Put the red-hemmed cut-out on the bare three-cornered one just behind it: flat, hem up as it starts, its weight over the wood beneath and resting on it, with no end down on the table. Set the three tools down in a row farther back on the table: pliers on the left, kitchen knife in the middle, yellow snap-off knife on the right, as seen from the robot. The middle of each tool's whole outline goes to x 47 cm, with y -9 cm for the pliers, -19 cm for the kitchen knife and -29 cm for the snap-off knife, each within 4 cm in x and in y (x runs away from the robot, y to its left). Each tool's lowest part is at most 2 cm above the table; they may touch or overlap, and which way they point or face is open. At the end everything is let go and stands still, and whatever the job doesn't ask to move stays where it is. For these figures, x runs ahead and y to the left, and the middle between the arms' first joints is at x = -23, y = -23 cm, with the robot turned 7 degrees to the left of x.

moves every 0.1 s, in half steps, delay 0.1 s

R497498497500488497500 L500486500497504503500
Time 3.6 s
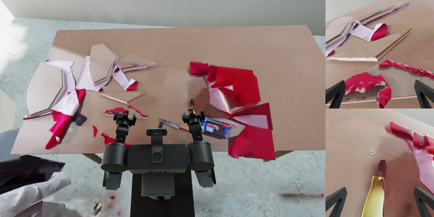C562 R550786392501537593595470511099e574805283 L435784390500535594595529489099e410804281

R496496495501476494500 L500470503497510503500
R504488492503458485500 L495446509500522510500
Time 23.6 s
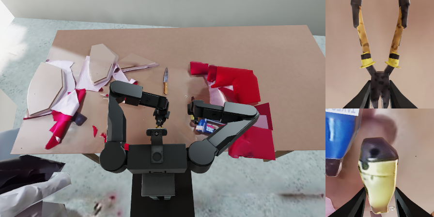C562 R552791390500598518400500501042e612719354 L494791370491593464403500524025e439704384

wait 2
R498498510 L496496514500488500490
R495496519 L491494528500476500490
R489494537 L484492557502456499490
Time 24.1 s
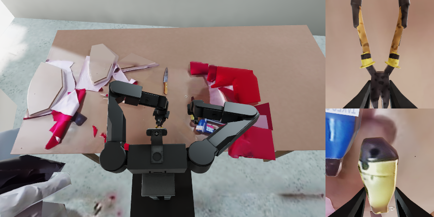C562 R551790390500598518400500500042e612719354 L493790371492593463402499519025e437704384

R489494553 L479492576502438499490
R478494569502498499490 L478496587499430498490e438528496
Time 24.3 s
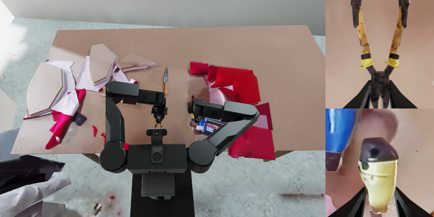C562 R551790394500598517400499501042e611718355 L490788378499593464400498498025e431706384

R477492580 L477496590497428497490e447524494
R478492587 L473496601503426500490
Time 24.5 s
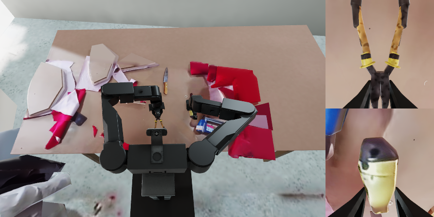C562 R549789400499599516400499499042e608717359 L488787384508593464403498475025e424708383

R477492593 L473496604502424499490
R476494594 L471508598497424500490e479484494
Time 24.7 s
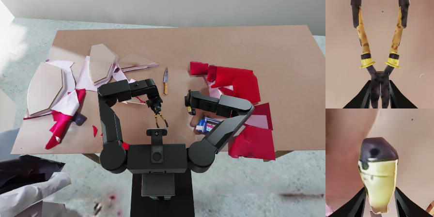C562 R546788408499599516400499499042e604716363 L486784393518593467413500451025e420709383

R477494596504500499490 L469508602500426503490e499454493
R478494594 L448508608504428512490
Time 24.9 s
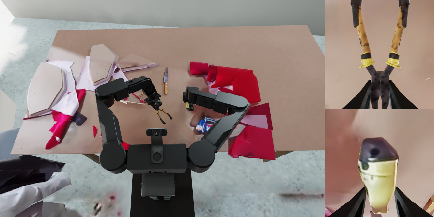C562 R543788416498599516400498498042e599715366 L486785400527592471428500431025e419707382

R478496594 L451504609503424507490
R474500593 L449512603503428510490
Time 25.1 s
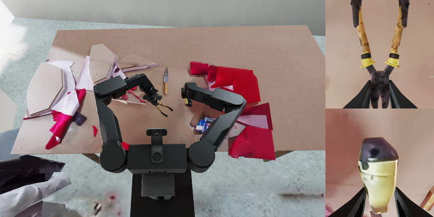C562 R541788424498599516400498498042e594715370 L483784410535592479449500414025e419703381

R472500592 L454514599502430509490
R473502591 L457514596503432507490e482522499
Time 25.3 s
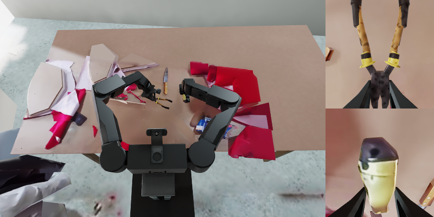C562 R538788431497599516400498497042e589715374 L481785419538592488473499404025e419702381

R474502593 L457514596503432507490e472536500
R475504587502502496490 L469516589499428496490
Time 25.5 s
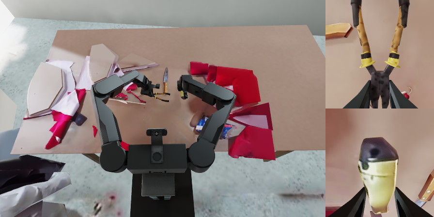C562 R534788439497599517400498497042e582715377 L477784429537593500498501400025e417703381

R477508580 L473528581498432501490
R479512573 L474528580498432501490
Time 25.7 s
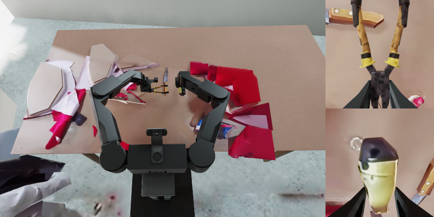C562 R531788447497599516400498496042e575716380 L475785438537593509523500403025e416706381

R481516566 L474530580497432503490e508546509
R486530550 L480534578497436503490e517552512
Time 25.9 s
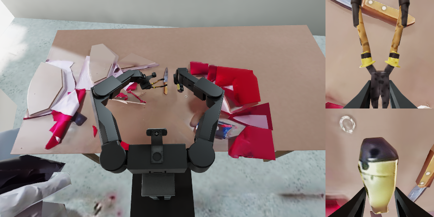C562 R529787453497598518400498496042e568716383 L470786447530593518547502412025e415709381

R492546538 L496532572497438497490
R498560517 L505536563498448501490
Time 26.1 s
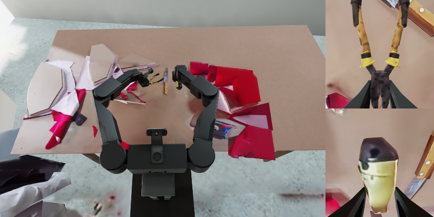C562 R527788458497598518400498497042e563717384 L467790454526593524568500426025e417713382

R499562506 L511536558500456500490
R500552500 L510552535500472500490
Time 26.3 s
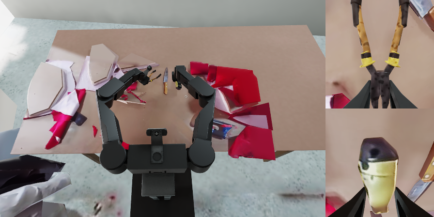C562 R528793459498598518400498498042e561720385 L467791460523593530579501438025e421716383

R497546497 L508568517498486501490
R496540495 L507562502
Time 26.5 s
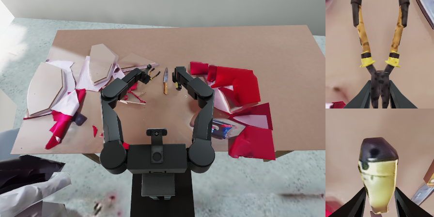C562 R528795459498598518400498499042e560721385 L467796462521593531582500443025e425720384

R495536494 L508544501
R493528495 L513522500
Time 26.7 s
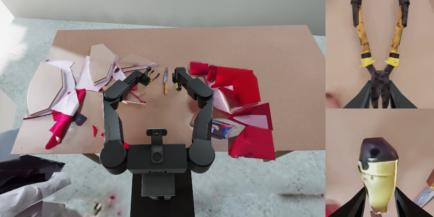C562 R528797459498598518400498499042e560722385 L467801462521593530583499444025e426722384

R493524495 L511512501e508516501
R492522493 L513512500e508514501
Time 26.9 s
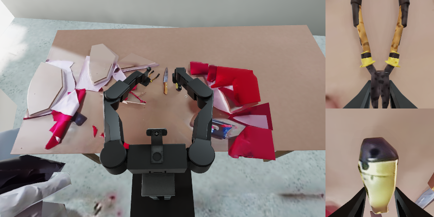C562 R528797459498598518400498499042e560723385 L466801463520593531583501444025e426723384

R492522493 L516510497
R492522493499496498529 L512514496498502501533
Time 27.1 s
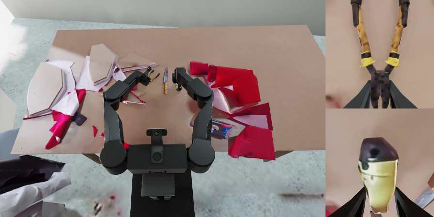C562 R528797459499598518400499499042e559723385 L466800463520593531583501444025e426723384

R492518493499498498529 L512514496498502501533
R499508498500500500526 L512512496498502501529
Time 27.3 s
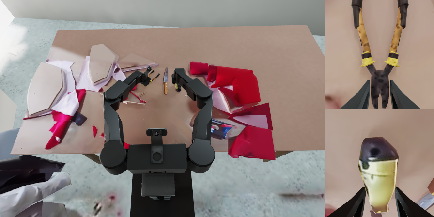C562 R527799459499598518400499498063e559724385 L467800463521593531583501444049e426723384

R499502498500498500507 L508512494498502501509
L502512493
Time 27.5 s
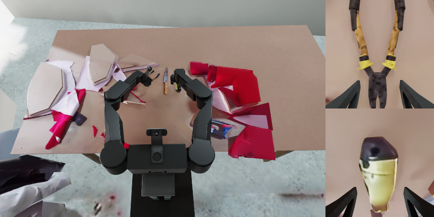C562 R527799459499598518400499498069e559724385 L468801463521593531582500443057e427724385

L499508496
L500504497
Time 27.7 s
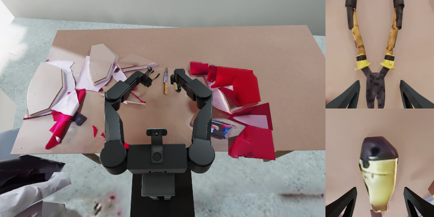C562 R527799459499598518400499498069e559724385 L468802463521593530582500443057e427724385

hold
hold
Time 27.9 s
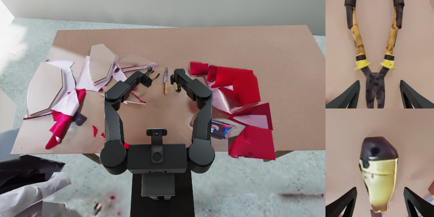C562 R527800459499598518400499497069e559724385 L468802463521593530582500443057e427724385

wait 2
R501478502 L497480500
R501456502 L498458501
R496416498 L500416497
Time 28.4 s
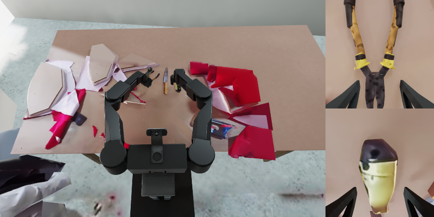C562 R527800457499599515400499497069e559723385 L469802461520594529582500443057e427723384

R496378501 L493376501
R501370502508500501500 L487370500505498496500
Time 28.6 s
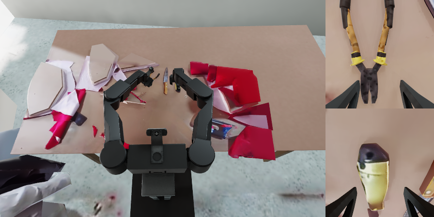C562 R526791456499599515400500497069e561718385 L470792461519594529582501443057e424718384

R501392494507500502500 L488394492
R496430488 L496432485e459474487
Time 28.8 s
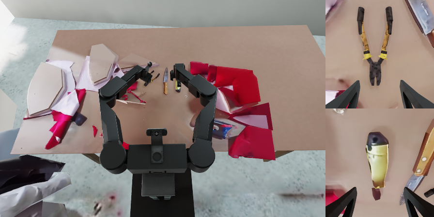C562 R527781456500598517400501498069e564713384 L468782460519593530583501444057e420712383

R494448492 L498450488e466486489
R499462498 L494468499
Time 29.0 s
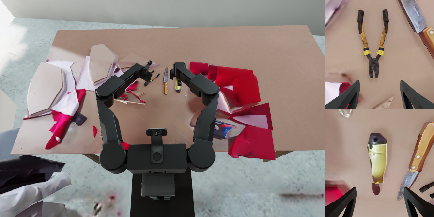C562 R526778455500599517400501497069e565711383 L469778459520593530582501443057e418711382

R500472503 L488484502
R503478503 L487486503
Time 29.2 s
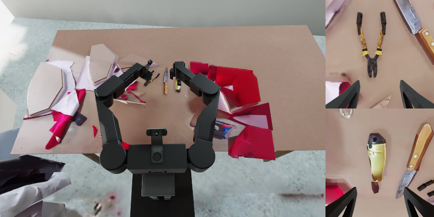C562 R526777454500598517400501496069e565710383 L470778459520593530582501442057e418711382

R503480503 L487486503
R503480503 L487486503
R503480503 L485486504
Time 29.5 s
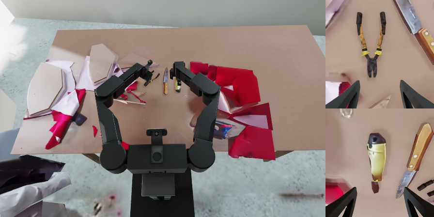C562 R526776454499599517400500496069e565710383 L469778458520593530582500443057e417711382

R503482503 L488486504
R501488502 L495488504
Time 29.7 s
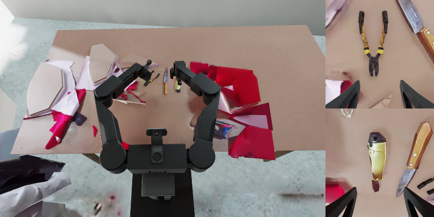C562 R526775455499598518400500497069e566709383 L468777459520593530582501443057e417711382

R498496501 L501490502
hold
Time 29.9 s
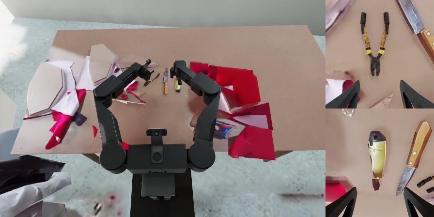C562 R526774455499598518400500497069e566709383 L468776459520593530583500444057e416710382

hold
hold
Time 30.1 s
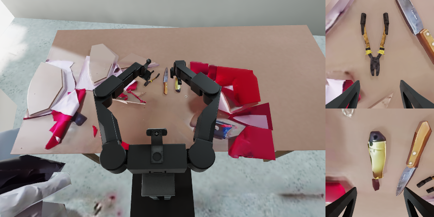C562 R526774455499598518400500497069e566709383 L468776459520593530582500443057e416710382

hold
hold
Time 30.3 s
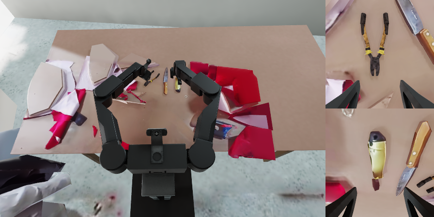C562 R526774455499598518400500497069e566709383 L468776459520593530582500443057e416710382

hold
hold
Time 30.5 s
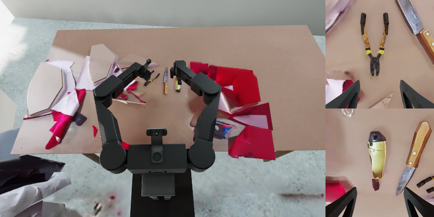C562 R526774455499598518400500497069e566708383 L468776459520593530582500443057e416710382

hold
hold
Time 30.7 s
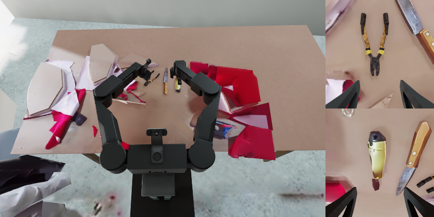C562 R526774455499598518400500497069e566708383 L468776459520593530582500443057e416710382

hold
hold
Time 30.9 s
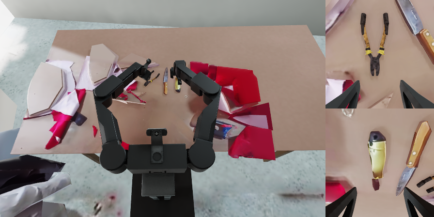C562 R526774455499598518400500497069e566708383 L468776459520593530582500443057e416710382

hold
hold
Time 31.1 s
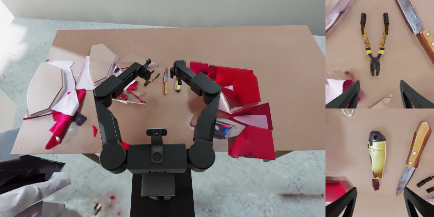C562 R526774455499598518400500497069e566708383 L468776459520593530582500443057e416710382

done
